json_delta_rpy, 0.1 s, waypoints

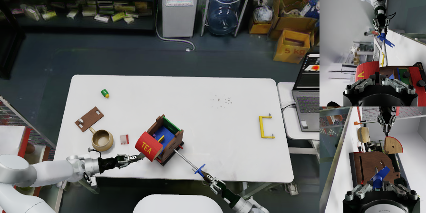R 351 -175 103, 66 75 -1, 8 -5 100, 20. L 398 100 170, 26 -96 -13, -7 11 -99, 9. Camera 48 -13 1338, 46 3 -89, 3 -100 -2

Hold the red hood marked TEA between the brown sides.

{"right": {"position": {"x": -0.2, "y": 0.4, "z": -0.4}, "rotation": {"roll": 0.1, "pitch": 0.0, "yaw": 0.0}, "grip": 0.00}, "left": {"position": {"x": 4.1, "y": -5.3, "z": -2.9}, "rotation": {"roll": 0.1, "pitch": -0.3, "yaw": -0.4}, "grip": 0.00}}
